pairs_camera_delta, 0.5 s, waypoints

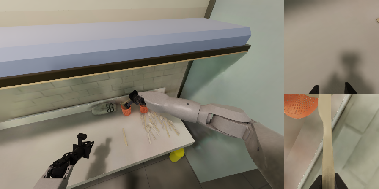R -78 25 827, -37 2 93, -59 -77 -22, 12. L -337 320 661, 14 -7 99, 98 13 -13, 24. Base. Camera 849, 0 -72 -70

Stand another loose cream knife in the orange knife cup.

R: position x=-12 y=-31 z=+15 rotation rx=-0.7 ry=+6.7 rz=-17.7 grip=-6 | L: position x=+0 y=+0 z=+0 grip=+1 | base forward=+0 left=+0 turn_left=+0.0
